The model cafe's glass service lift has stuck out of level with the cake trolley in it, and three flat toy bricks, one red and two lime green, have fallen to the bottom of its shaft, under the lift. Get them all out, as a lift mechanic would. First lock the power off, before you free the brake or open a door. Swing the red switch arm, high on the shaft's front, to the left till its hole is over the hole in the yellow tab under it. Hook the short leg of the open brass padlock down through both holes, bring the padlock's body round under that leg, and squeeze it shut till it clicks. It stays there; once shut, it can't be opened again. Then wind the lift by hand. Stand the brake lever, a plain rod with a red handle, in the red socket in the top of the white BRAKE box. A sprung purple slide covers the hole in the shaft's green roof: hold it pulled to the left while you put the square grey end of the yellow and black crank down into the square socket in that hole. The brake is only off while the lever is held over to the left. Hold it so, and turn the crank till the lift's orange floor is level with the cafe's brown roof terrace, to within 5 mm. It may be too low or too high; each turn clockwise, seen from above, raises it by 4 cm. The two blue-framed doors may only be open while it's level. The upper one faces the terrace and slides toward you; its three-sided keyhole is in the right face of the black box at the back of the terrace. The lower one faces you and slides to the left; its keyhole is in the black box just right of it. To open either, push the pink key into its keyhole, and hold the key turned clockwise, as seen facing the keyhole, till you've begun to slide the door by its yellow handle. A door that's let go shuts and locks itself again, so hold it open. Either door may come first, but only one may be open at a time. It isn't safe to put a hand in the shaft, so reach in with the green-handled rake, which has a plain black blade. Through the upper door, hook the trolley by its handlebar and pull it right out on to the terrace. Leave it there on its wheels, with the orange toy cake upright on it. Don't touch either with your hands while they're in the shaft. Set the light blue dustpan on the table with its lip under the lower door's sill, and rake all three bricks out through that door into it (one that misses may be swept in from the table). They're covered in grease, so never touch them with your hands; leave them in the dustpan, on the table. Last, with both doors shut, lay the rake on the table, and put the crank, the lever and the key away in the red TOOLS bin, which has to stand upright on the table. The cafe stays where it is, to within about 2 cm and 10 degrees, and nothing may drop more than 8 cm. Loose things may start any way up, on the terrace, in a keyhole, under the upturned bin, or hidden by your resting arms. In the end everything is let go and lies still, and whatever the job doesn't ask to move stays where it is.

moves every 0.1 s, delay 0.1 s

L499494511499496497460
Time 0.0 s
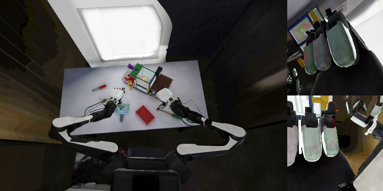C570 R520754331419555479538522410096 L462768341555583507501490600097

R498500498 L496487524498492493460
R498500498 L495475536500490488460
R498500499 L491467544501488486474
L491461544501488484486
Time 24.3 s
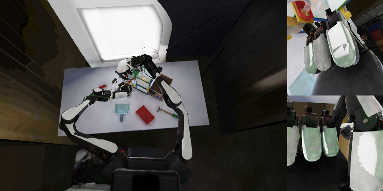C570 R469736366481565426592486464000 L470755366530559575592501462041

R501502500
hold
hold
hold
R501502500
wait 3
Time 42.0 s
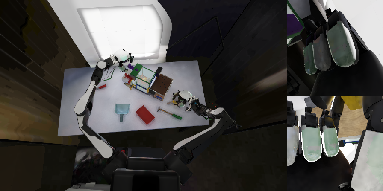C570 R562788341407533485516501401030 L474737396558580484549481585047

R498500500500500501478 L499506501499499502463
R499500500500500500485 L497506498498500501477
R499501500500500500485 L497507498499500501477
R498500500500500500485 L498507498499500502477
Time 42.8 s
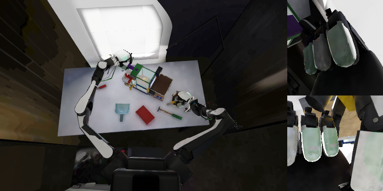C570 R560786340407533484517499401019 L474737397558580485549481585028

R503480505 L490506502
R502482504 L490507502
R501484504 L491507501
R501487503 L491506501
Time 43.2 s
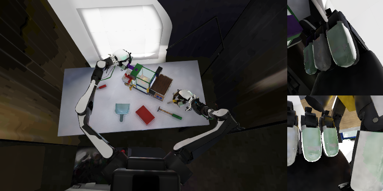C570 R560780341407533485516500401019 L473737397558580484549481585028

R501489503 L492506501
R501493503 L490507502
R501496502 L488507503
R500497502 L487506503
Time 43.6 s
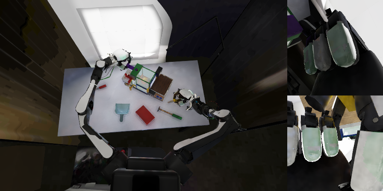C570 R561778341407533485516500401019 L472737398558580484550481585028

R500498501 L489506502
R499498501 L492507501
R500498501 L493507501
R500498501 L493507501
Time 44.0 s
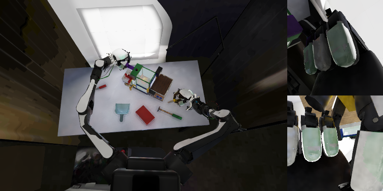C570 R561778341407533485516500401019 L471737399558580484550481585028

R500498501 L493506500
R500498501 L493506500
R500498501 L494507500
R500498501 L493507500
L493507500
L494506500
L494506500
L493507500
L493507500
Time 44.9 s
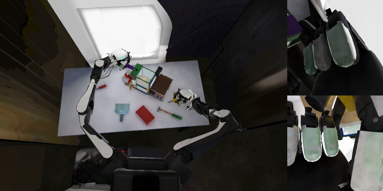C570 R561777341407533485516501401019 L470737399558580484550481585028

R492487498499498501490 L493507500
R485475496499496501490 L493506500
R480466497501494499490 L493506500
R479462498503494498490 L494505501
R481463500504496499490 L494505501
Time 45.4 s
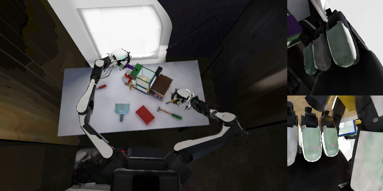C570 R555771338409534477524496403019 L470737399558580484550481585028

R483460503508497498490 L494505501
R484459504510497496490 L494505501
R488467505509499498490 L494505500
R484467511513500500490 L494505500
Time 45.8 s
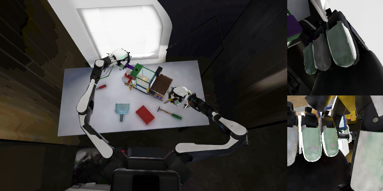C570 R548760337413541473530501405019 L470737399558580484550481585028

R479470512516499498490 L494505501
R480476509511499500490 L494505501
R473478509507498500490 L494505501
R470481514506497496490 L494505501
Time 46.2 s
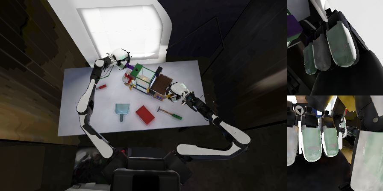C570 R543751341415549479532515406019 L470737399558580484550481585028

R470482512504497497490 L494505501
R467476514504496497490 L495504500
R468473516504497494490 L495504500
R467468515503499493490 L496504500
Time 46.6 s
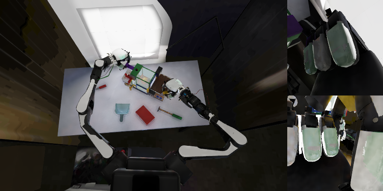C570 R536747346421558480534515407019 L470737399558580484550481585028

R466464514504499492490 L496504500
R466464510504500489490 L496504500
R463465505504501488490 L496504500
R458467500506502488490 L496504500
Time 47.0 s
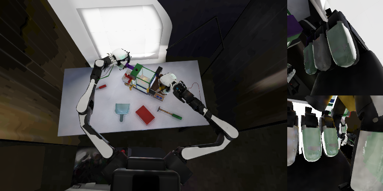C570 R529738351430569484531510406019 L470737399558580484549481585028

R453469496507502487490 L496504500
R451472498508502488490 L496504500
R451473503509502490490 L496503500
R456478504508501492490 L497503499
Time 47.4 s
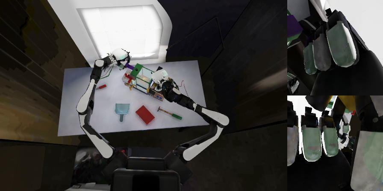C570 R517728353440580495524512404019 L470737399558580484549481585028

R461482512505500492490 L496503500
R464484520502500492490 L495503500
R466484526502501492490 L495503501
R467486528500500492490 L495503501
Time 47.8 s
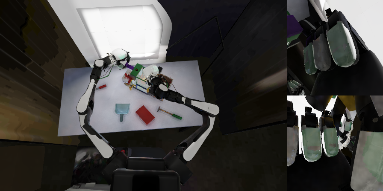C570 R507722360449586501521514403019 L470737399558580484549481585028

R467489529498499491490 L495503501
R473491523499499494490 L495503501
R473493524498498494490 L496503500
R474495528496497493490 L497503500
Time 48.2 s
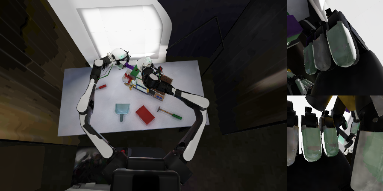C570 R500719371458591499522510403019 L469737400559579484549481585028

R479496520497498496490 L497503500
R478496518498498497490 L497503500
R479497519497497495490 L496503500
R482497517498498496490 L497503500
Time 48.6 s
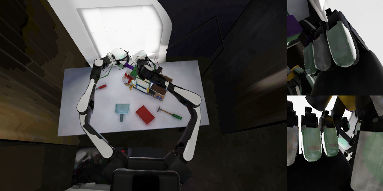C570 R495718380464593493525503403019 L469737400559579484549482585028

R481498513499498497490 L497503500
R482499511499498497490 L497503500
R483500510499498498490 L497503500
R486500508499499498490 L497503500
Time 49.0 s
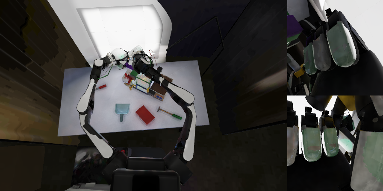C570 R491717386467594491527500404019 L469737400559579484549481585028

R489503505 L497502500
R492506502 L497502500
R494508501499499499490 L497502500
R496509501 L497502500
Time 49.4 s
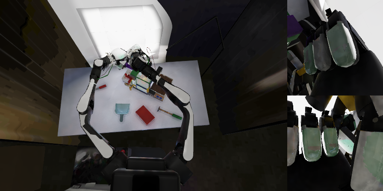C570 R488717389468594490528499404019 L469737400559579484549481585028

R497509502 L497502500
R497508501 L497502500
R498505500 L497502500
R499502500 L497502500
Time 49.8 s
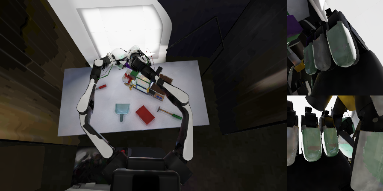C570 R488720389469594489528498404019 L469737400559579484549481585028

L498502500
L498502500
L498502500
L498502500
L498501500
L498501500
L498502500
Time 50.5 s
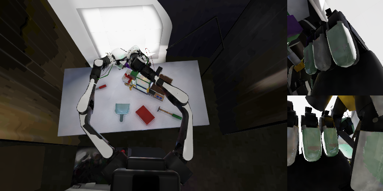C570 R487721389469594489528498404019 L469737400559579484549481585028

L498502500
L498502500
L498501500
L498501500
R500504499500499499490 L498502500
R499509498501498499490 L498502500
R499511497 L498501500
R498513496501498499490 L498502500
R501509498 L498502500
R502505499 L498501500
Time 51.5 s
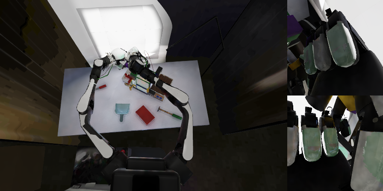C570 R486724388471595490530499405019 L469737400559579484549481585028

R501502500 L498501500
R501503500 L498502500
R501506500 L498502500
R501508500 L498501500
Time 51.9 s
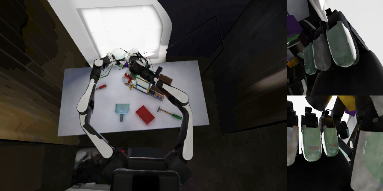C570 R486725388471595490530499405019 L469737400559579484549481585028

R501509500 L498502500
R500509500 L498502500
R500509500 L498502500
R499507500 L498501500
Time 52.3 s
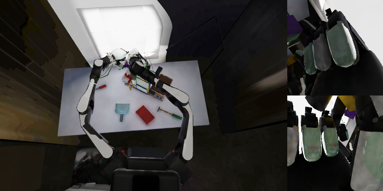C570 R487727388471595490530500405019 L469737400559579484549481585028

R499505500 L498501500
R499502500 L498502500
L498502500
L498501500
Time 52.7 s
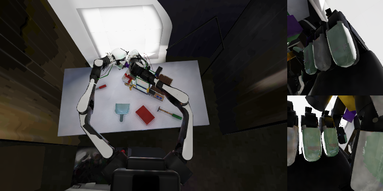C570 R487729388472595490530499405019 L469737400559579484549481585028

L498502500
L498502500
L498501500
L498501500
L498502500
L498502500
L498501500
L498501500
R500503500 L498502500
R500506500501500501490 L498502500
R501509500 L500501499
R501509501 L502501498
R501507501500499501525 L501502499500500501527
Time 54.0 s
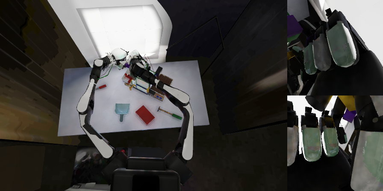C570 R487730388470595491530500405019 L469737400559579484549481585028

R501504501500500500525 L501502499499500500527
R500502501500500500517 L501502499499500500520
R502502500500500499512 L509492499499500495513
R502502500500501499508 L518486500500501494509
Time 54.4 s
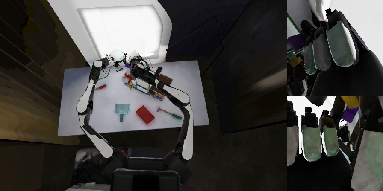C570 R486731388469595491531501405030 L463742399552584485548486586040

R503502500500501499506 L520486499500502494507
R502502500499500499505 L521486499500502493506
R502502500499500499505 L521486500500502493505
R502502500500501500505 L521487500500502493505
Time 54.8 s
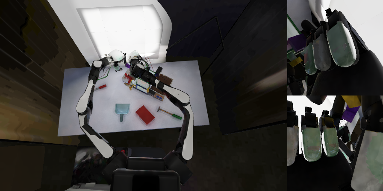C570 R486731388469595491531502405033 L462742400552584485548486587042

R505492501500501500505 L514478501500502493505
R507482502499501499505 L508469503500502494505
R508478503500501498505 L502470507501501493505
R509476505502502497505 L500477509502500492505
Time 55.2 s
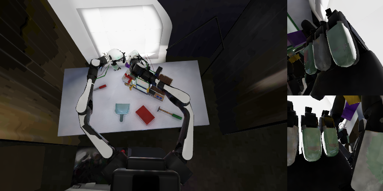C570 R487729388470595490532500405033 L459739400552584484549486586042

R509483503502503494508 L498495504502498492496
R509489502503502491508 L497508499502495492500
R508492502503502490507 L495517494501494493500
R508493501502502489506 L492518491501492494500
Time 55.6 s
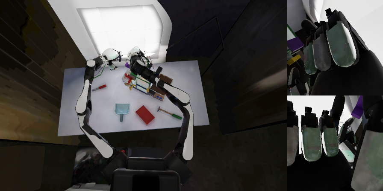C570 R491722390478597495530501405035 L452742402555583490543482588042

R509492502502503488506 L491517489501491493500
R508492501503503490506 L495516488500492493500
R507493500503502490505 L495517487499491494500
R507494500502501490505 L496519488499490494500
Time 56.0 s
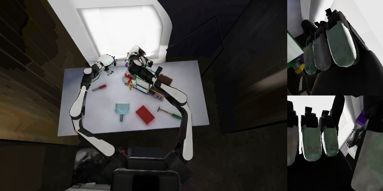C570 R495719391492600499527501404037 L442751399556583499532479593042

R504497500501501493505 L504511491499494493500
R502500499500501497505 L504511491497494494500
R501501499500501499505 L501514492498491494500
R502501499499501499505 L499518489497490494500
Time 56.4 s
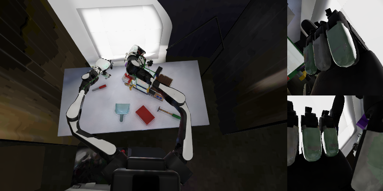C570 R496717391499600501527501404037 L435758396554584506522479595042

R503501500499501499505 L498518488495489494500
R502501500500501499505 L498517488495490495500
R502502499500501499505 L499517489495490494500
R502502499 L499517489495489494500
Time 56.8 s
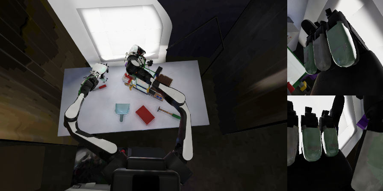C570 R496717391500600501527501404037 L426766392550586511508482598042

R502502499 L499518489494489494500
R502502499 L500518488494489494500
R502501499 L500518490495489495500
R502501500 L502517490495489493500
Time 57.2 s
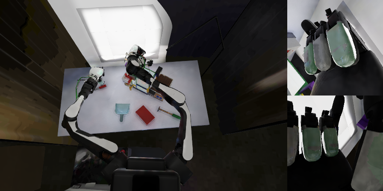C570 R496717391500600501527501404037 L418773388544589514495487599042

R502501500 L503516491495489493500
R502502499 L503516492495489494500
R502502499 L503516492495489493500
R502501500 L505517491495490493500
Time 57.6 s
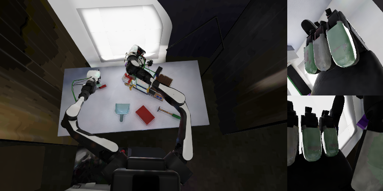C570 R496717391500600501527501404037 L410778384539591515481492598042

R503501500 L507518492496491494500
R502502499 L511516494496492493500
R502502499 L518512497498495492500
R503502500 L523512500499497492500
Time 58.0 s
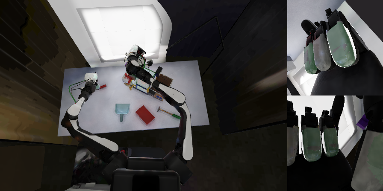C570 R496717391500600501527501404037 L405783381535592515471496596042

R503501500 L523514501499498492500
R503501500 L524515501499498492500
R503501500 L523514501499499493500
R503502499 L522513501499498492500
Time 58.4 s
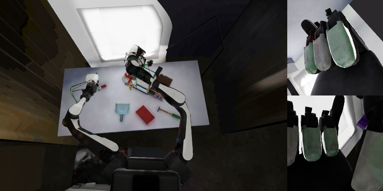C570 R496717391500600501527501404037 L406786380535593514470497595042

R502502499 L521512502500498492500
R503501500 L522513502500498493500
R503501500 L521510502499498493500
R503502500 L521507501499498492500
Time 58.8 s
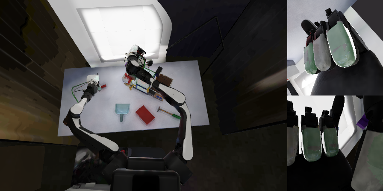C570 R496717391500600501527501404037 L407789381535593514470498595042

R502502499 L520505502500498492500
R503502499 L519504502500498492500
R503501500 L520504502500499493500
R503501500 L520504501500499493500
R503501500 L521505501500498492500
R502501500 L520504502500498492500
R502502500 L520504502500499492500
R502502500 L520504501500499492500
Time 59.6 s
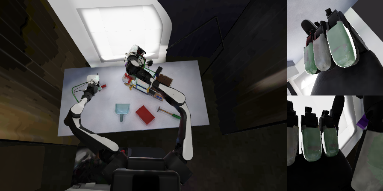C570 R496717391500600501527501404037 L407789381535593514469498595042

R502501499 L519505501500499493500
R502501499 L519505501500498493500
R502501500 L520504501500498493500
L521505501500498492500
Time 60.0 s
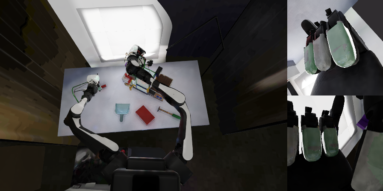C570 R496717391500600501527501404037 L406789381535593514469498595042

L520504502500498492500
L520504502500499492500
L521504501500499492500
L520505501499499493500
